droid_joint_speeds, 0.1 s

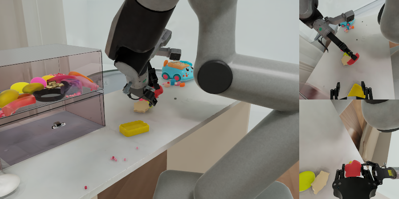R joints 67 36 -116 -92 -54 -41 -7, 182 11 97, -46 64 -61, -22 59 78, 48. L joints -29 74 87 -113 -3 -10 -12, 206 122 104, 15 -76 -64, -93 10 -35, 68. Camera -4 907 380, 21 -92 -33, -97 -22 0

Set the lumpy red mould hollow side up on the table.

[-0.35, -0.06, 0.30, 0.47, -0.35, -0.31, -0.75, 0.47, 0.25, -0.03, 0.07, 0.31, -0.14, -0.73, 0.59, 0.00]
